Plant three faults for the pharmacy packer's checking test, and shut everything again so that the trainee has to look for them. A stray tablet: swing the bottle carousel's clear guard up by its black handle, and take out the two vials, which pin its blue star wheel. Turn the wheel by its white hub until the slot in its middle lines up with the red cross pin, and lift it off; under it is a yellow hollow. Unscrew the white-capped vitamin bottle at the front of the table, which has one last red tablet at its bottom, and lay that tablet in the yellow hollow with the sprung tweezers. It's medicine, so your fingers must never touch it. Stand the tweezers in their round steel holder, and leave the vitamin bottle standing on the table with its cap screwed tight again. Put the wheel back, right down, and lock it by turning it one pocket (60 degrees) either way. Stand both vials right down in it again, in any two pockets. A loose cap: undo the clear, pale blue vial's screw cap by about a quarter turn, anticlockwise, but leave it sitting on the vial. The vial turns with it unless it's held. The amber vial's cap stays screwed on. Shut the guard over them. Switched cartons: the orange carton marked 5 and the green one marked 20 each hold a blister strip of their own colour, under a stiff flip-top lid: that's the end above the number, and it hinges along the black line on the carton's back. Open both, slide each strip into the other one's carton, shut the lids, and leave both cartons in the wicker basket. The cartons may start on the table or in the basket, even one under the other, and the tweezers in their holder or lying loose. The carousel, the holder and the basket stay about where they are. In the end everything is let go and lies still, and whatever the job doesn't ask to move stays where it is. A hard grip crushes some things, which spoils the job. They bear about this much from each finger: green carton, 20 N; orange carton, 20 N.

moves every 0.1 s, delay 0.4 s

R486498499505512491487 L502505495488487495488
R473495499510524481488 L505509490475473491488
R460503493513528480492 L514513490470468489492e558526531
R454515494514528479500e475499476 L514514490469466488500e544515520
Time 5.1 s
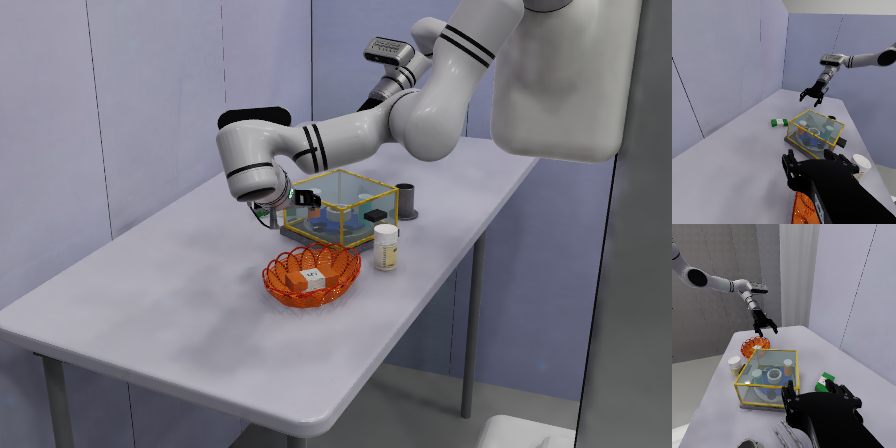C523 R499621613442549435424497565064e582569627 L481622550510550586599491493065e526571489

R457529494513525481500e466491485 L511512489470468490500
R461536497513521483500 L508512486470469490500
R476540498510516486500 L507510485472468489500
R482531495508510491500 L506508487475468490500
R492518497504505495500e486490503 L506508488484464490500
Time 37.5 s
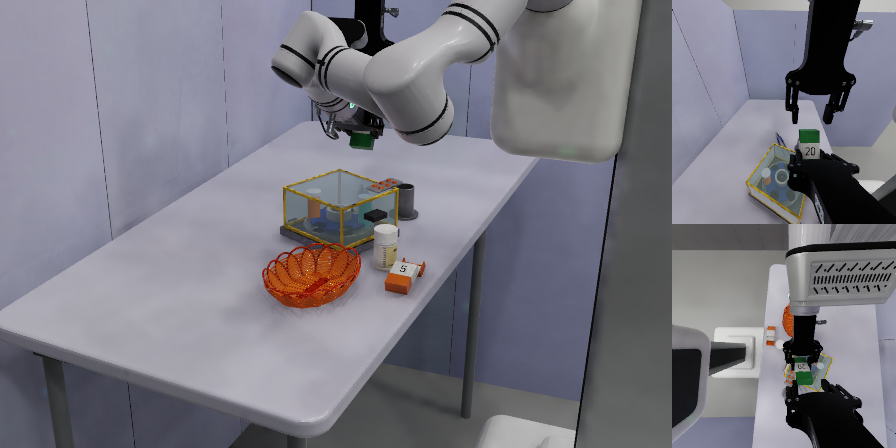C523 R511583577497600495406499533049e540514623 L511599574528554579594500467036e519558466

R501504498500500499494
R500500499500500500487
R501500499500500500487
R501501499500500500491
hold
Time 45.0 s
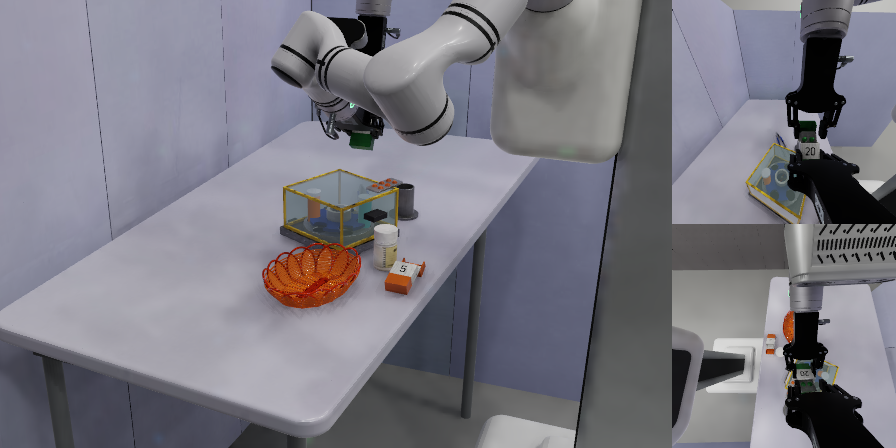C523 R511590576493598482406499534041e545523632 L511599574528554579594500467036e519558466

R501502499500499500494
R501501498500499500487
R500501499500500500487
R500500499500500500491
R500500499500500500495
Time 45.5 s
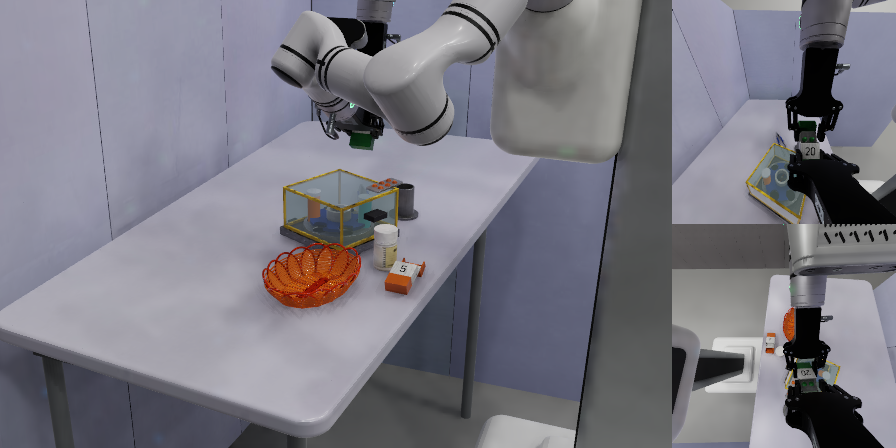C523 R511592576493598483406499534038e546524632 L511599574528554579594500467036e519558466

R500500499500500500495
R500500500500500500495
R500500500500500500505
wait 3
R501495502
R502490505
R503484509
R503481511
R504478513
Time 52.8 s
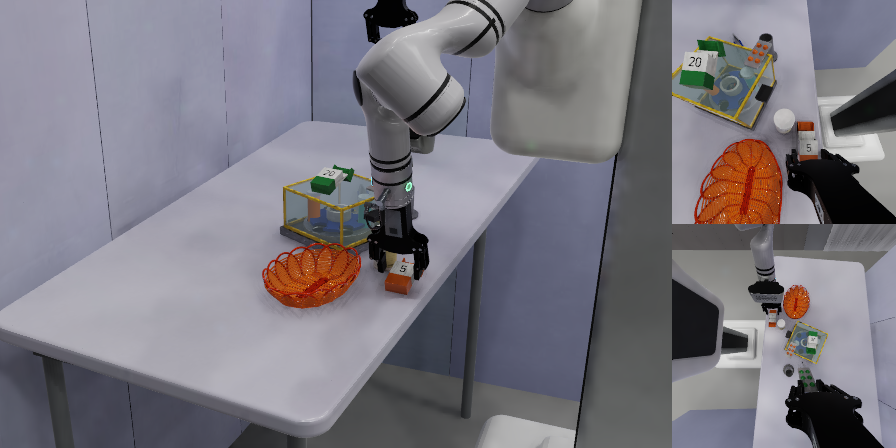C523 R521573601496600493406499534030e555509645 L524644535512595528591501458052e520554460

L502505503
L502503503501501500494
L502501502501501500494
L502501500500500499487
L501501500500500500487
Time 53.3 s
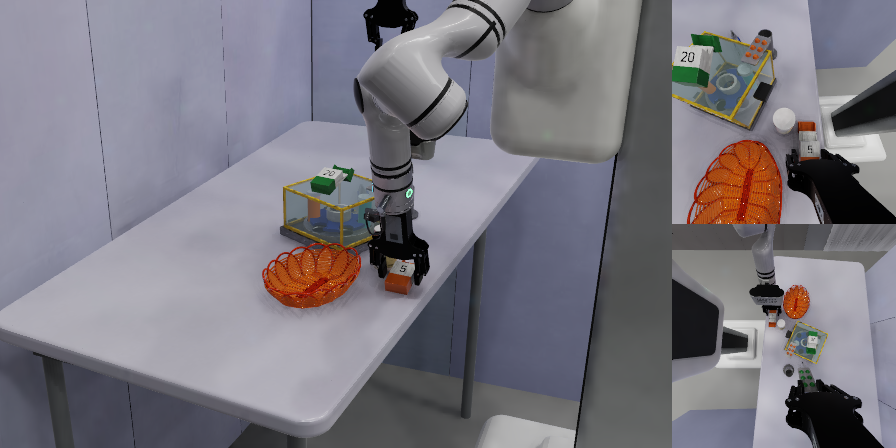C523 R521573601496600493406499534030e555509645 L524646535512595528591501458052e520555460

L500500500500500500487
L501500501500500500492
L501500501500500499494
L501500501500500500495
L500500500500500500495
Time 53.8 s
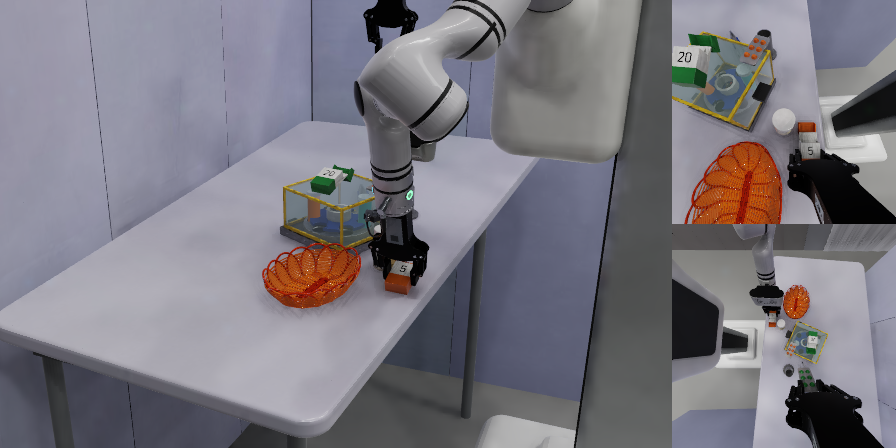C523 R521573601496600493406499534030e555509645 L524647536512595529591501458037e520556461

L501500500500500500505
hold
hold
hold
R493495484 L500486501
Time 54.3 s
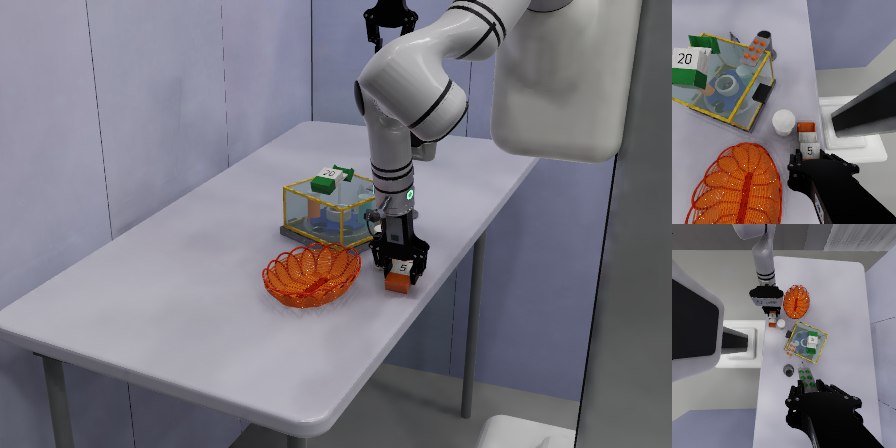C523 R521573601496600493406499534030e554509644 L525647536512595529591501458036e520555461

R487490467 L499472502
R484488457 L492458510504500499500
R484488458 L488451515507499497500
R490493475 L484446523510499497500
R497498491 L484446527510499496500
L482449534512498495500e490491505
Re502495503 L481452538514498495500e492498508
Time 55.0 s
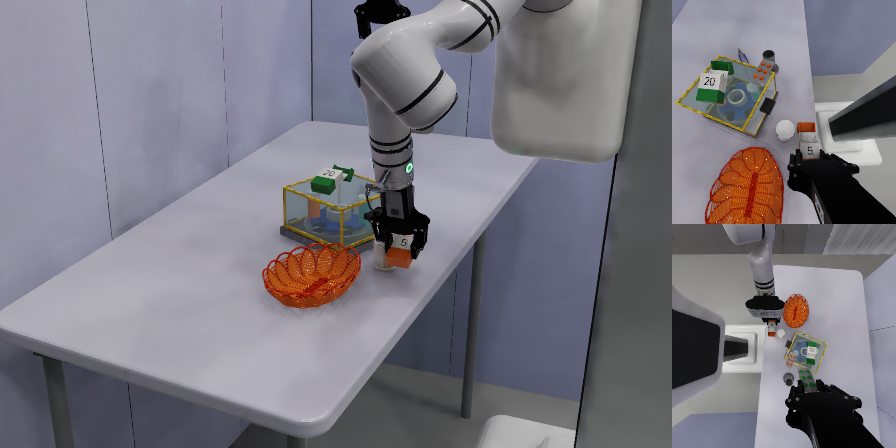C523 R516570589496600493406499534030e548506636 L524634539514593533591500459036e517551460

Re502494503 L483459545517498493500
L482463551520498492500
R499506498 L486473547525496489500
R498513495 L493482541530495487500
R499518493 L499494521518495490500
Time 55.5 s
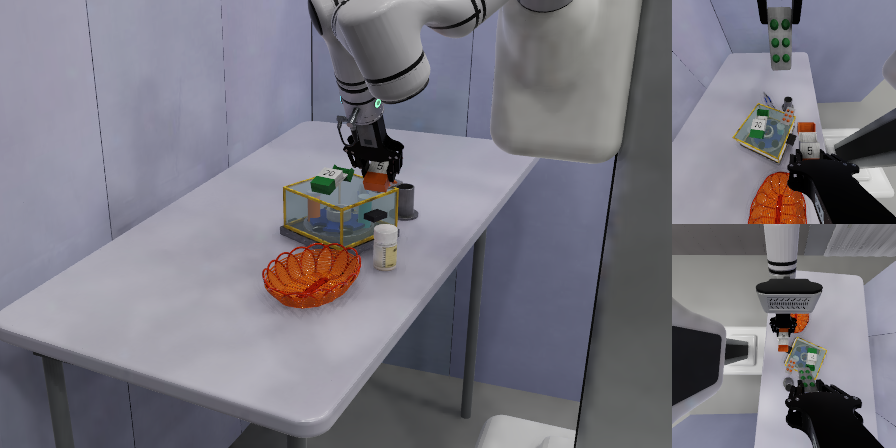C523 R515569585496600493406499533030e545504631 L515609556521583553592501462036e512546461

R499518493 L501497508506497495500
R500511496 L499497502
R500504498 L498498501
R500501500
hold
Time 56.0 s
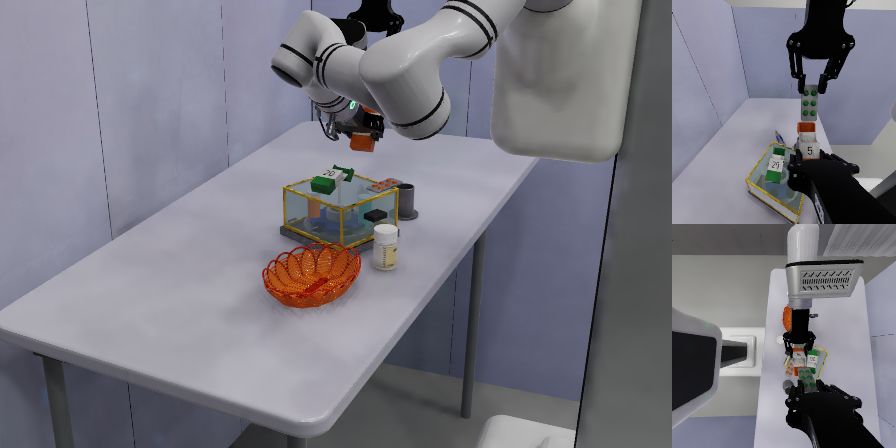C523 R514573583496600493406499534030e544506630 L511599573528555579594500466036e518556464

hold
hold
hold
hold
hold
R500503499
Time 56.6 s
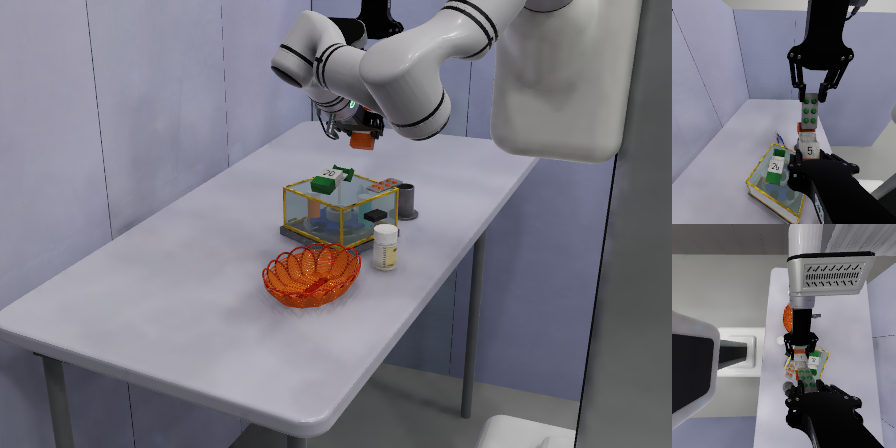C523 R514575582496600493406499534030e544507630 L511599574528554579594500467036e518556464

R500505498
R501507498
R501507498
R500506498
R500506498
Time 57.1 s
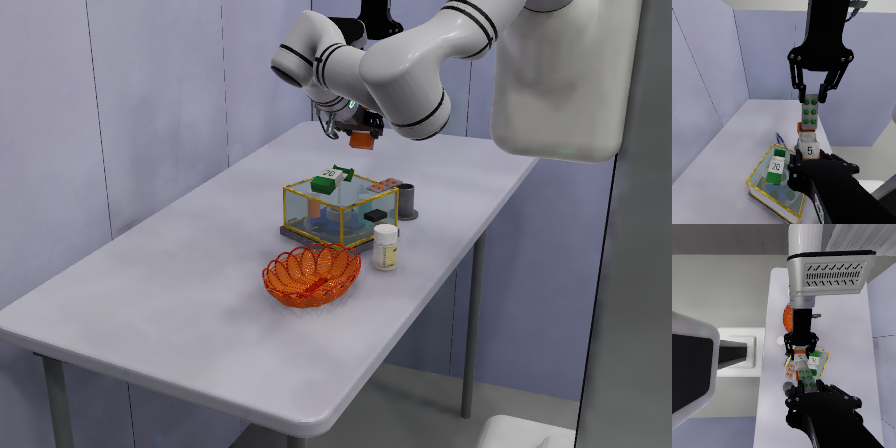C523 R513575582496600493406499534030e544507630 L511599574528554579594500467036e518556464

R500507497
R500507497
R500506497
R500506498
R500507497
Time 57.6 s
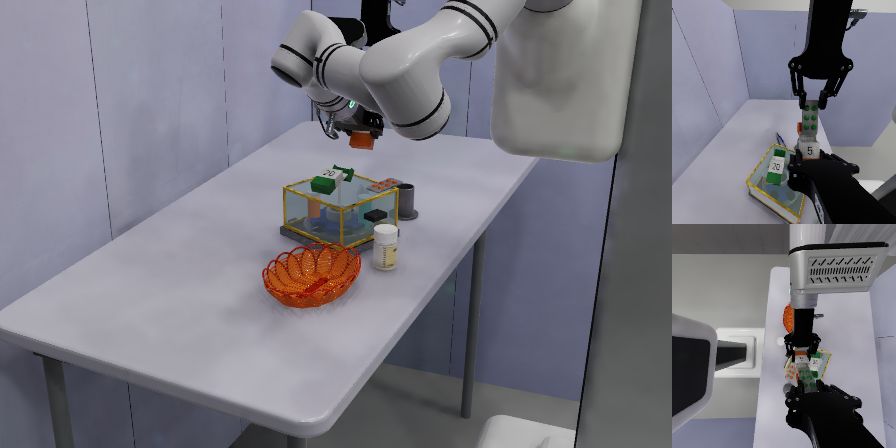C523 R513578581496600493406499534030e544509630 L511599574528554579594500467036e518556464

R500507497
R500505498
R500505498
R500507497
R500507497
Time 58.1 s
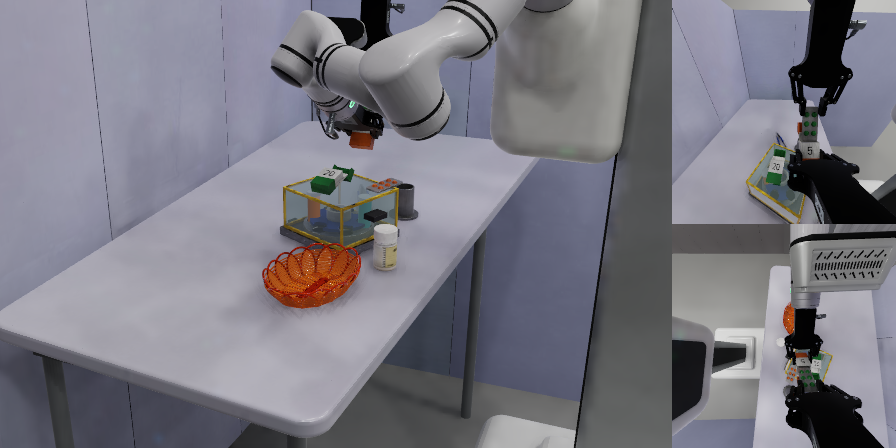C523 R513581580496600493406499534030e543510629 L511599574528554579594500467036e518556464

R500507497
R500506497
R500506497
R500507497
R500507496
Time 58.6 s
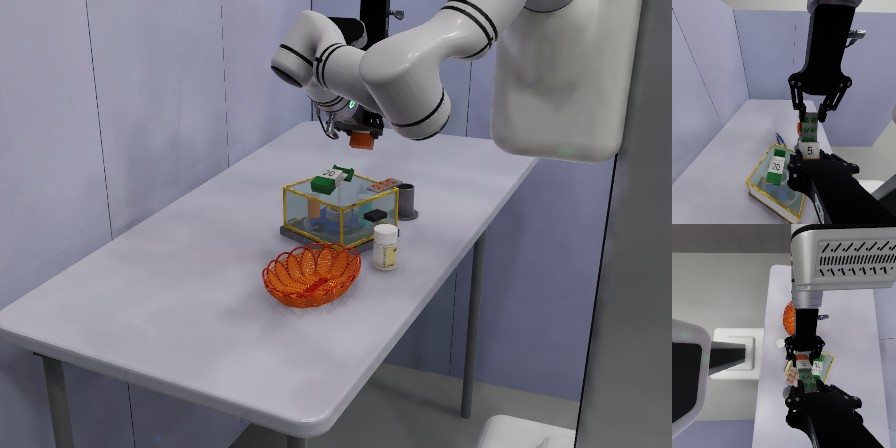C523 R513583579496600493406498534030e543512628 L511599574528554579594500467036e518556464

R500507496
R500507496
R500505497
R500505497
R500506497
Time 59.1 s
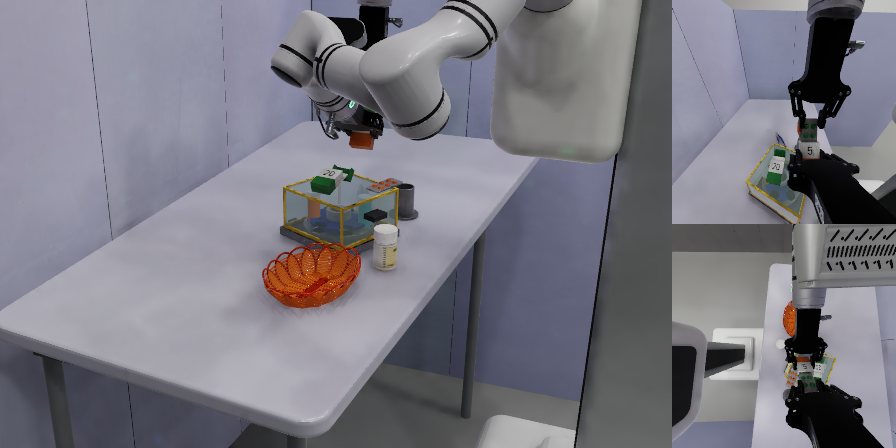C523 R512586578496600494406498534030e542513627 L511599574528554579594500467036e518556464

R500507497
R500507497
R500508496
R500506496 L501499501
R500503496
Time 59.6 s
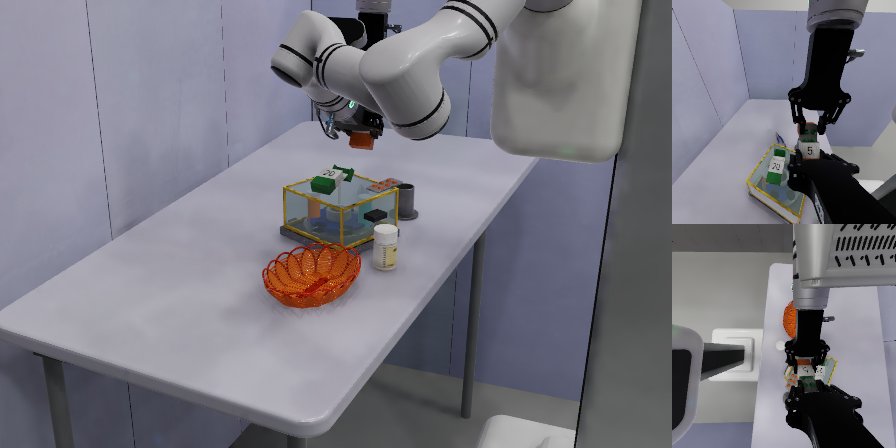C523 R512588577496600493406498534030e542514626 L510599574528555579594500467036e518556464

R500501498
R500500498
R500500498
R500500498
R500500498
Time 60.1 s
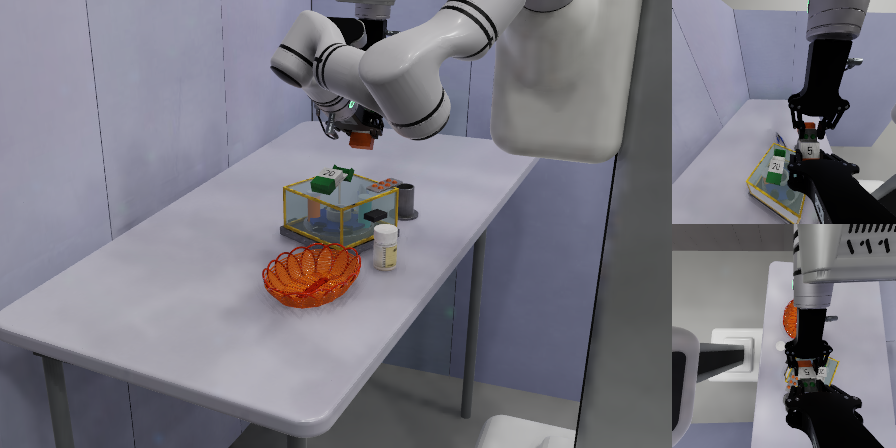C523 R512591576496600494406499534030e541516626 L511599574528554579594500467036e518556464

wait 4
R500500498499500500514
R500500498499500500511
R501500501500500500507
R501501504
R501501504
R500500503
R500488505486500504500
R501476507472500508500
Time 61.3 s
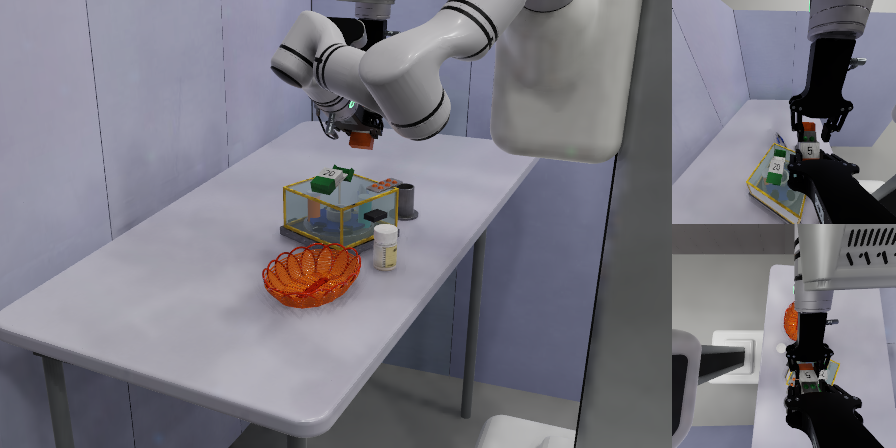C523 R512590575496600492406499534040e542516627 L510599574528554579594500467036e518556464

R503485521467503510494
R506499525466502510494
R510512529467503508487
R510516529467504507487
R509521521469504506489
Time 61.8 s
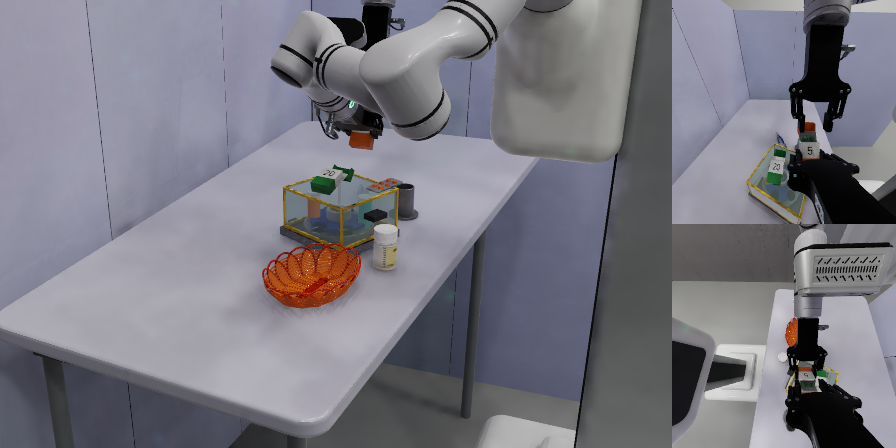C523 R512584576488594467405499531039e553522640 L510599574528554579594500467036e518556464

R507523513469504506494
R504523500474503504500
R500522492479502503500
R497512484488500502500
R496506483495501500500
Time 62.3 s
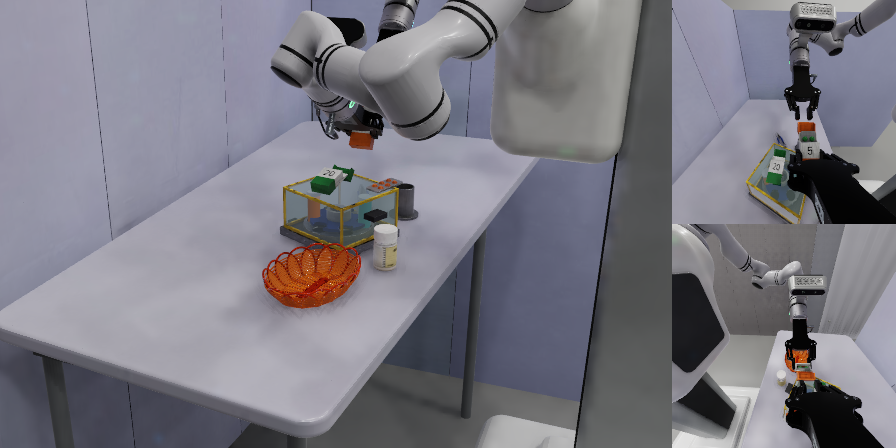C523 R515590588473559424405497531022e588547653 L511599574528554579594500467036e518556464

R495497487
R498494492
R499491499
R501490503501500500500
R500487503505500498500
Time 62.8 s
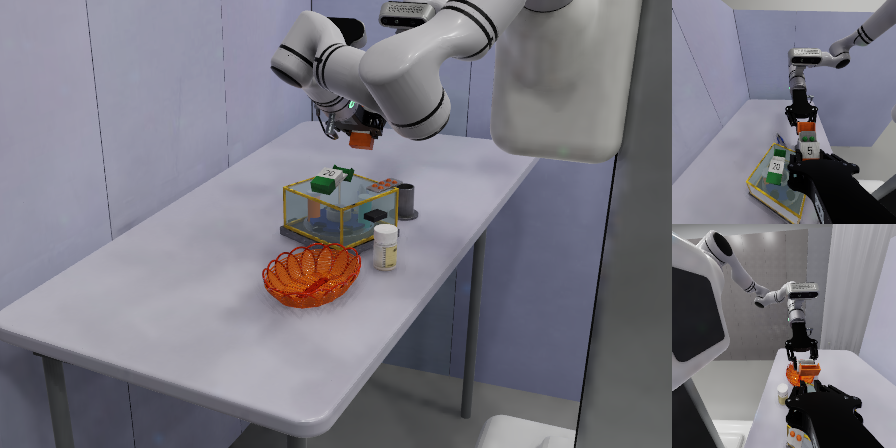C523 R515598584469539413406500533020e591559645 L510599574528554579594500467036e518556464

R500487501510500497500
R499488499517499496500e492482513
R499490499521499495500e483476515
R497490497523498496500
R496491496524498495500
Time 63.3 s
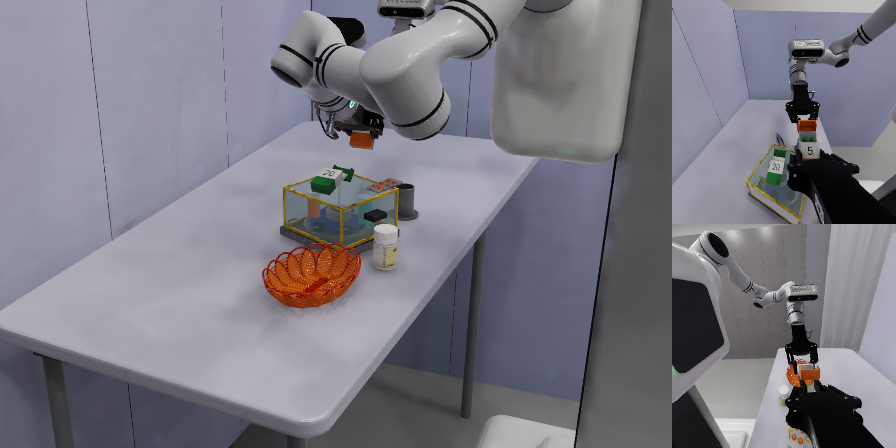C523 R515594584470544415406502534020e591556647 L511599574528554579594500467036e518556464

R496492493524498495500
R495493492524497495500
R496495492522497495500
R495496491521497496500
R496499492512498498500
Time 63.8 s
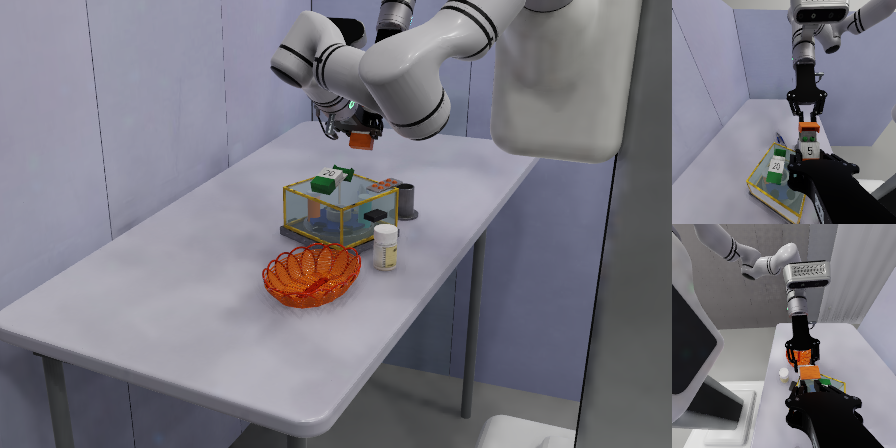C523 R515590583479575438407503536020e580542653 L510599574528555579594500467036e518556464

R496501492503498500500
R499503497
R500502498 L501498501
R502489503 L501498501
R503477508 L501498501
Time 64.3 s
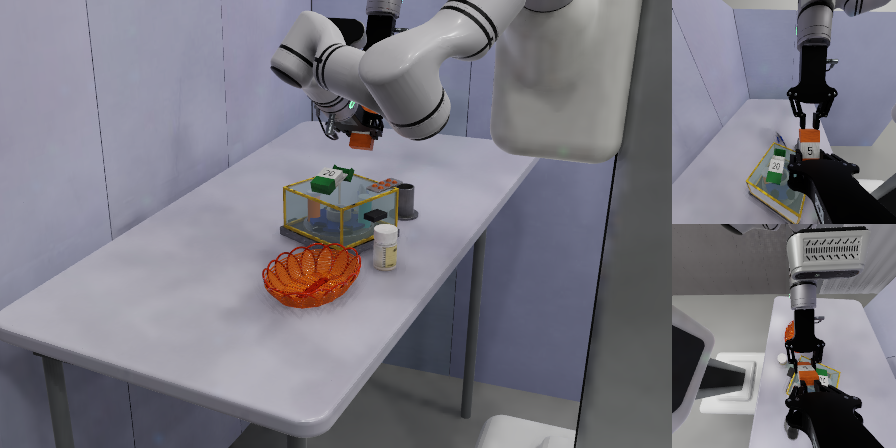C523 R513589579487592463406500534020e559527647 L510599574528555579594500467036e518556464

R501481507
R500494503 L499502499
L499502499
hold
hold
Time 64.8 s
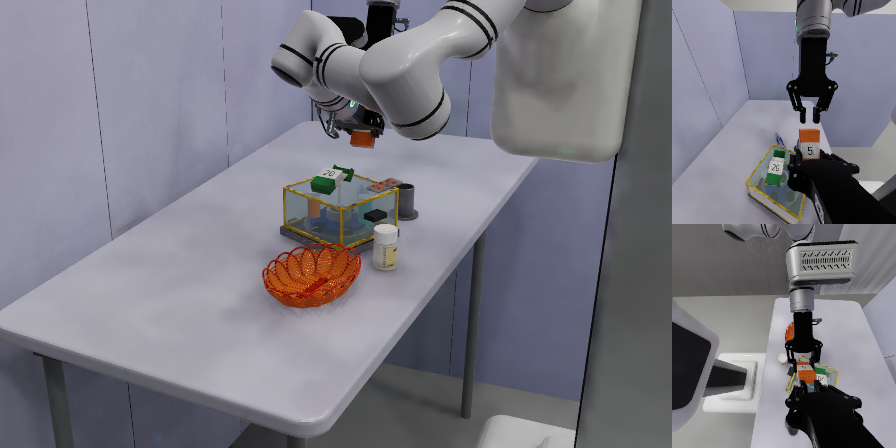C523 R513585581487592462406501534020e559525648 L511598574528554579594500467036e518556464

hold
R506513505494505505522 L495513487490488496500
R512527509487510509522 L489525475480475492500
R520544519480516511515 L484535463473469493500
R522551522476519513500 L481536460471467493500
R526557523473522514500e642567467 L481537459470466493500
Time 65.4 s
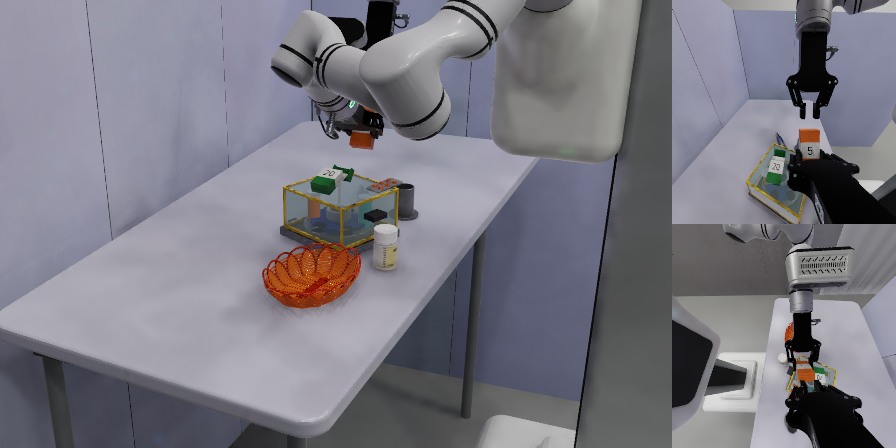C523 R514584581485591461406500534023e563527648 L510599573526556579595497470036e518556464

R527557522471524514500e630555439 L481537459470466493500
R520541517479520509500e585534447 L489520478483483497500e490508522
R516534515482518506500e553523449 L491519480483483496500e489509528
R512529511482514508500 L489529469476470491500
R508518507487510504500 L488534464472469490500
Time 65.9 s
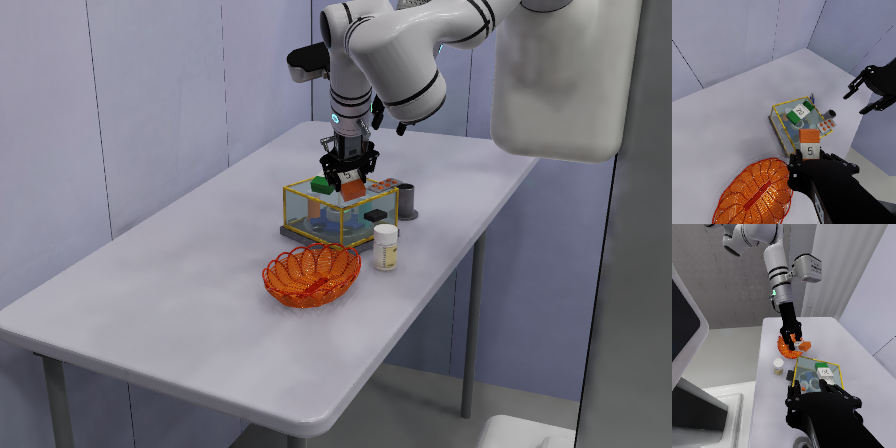C523 R522604588457568440415493553041e606552650 L503617555499587550591480537036e515550462

R502503499493505500500 L489532469474471491500
R497496498 L495532483484484495500
L499531496495496498500
L501524501
L501517500e509511503
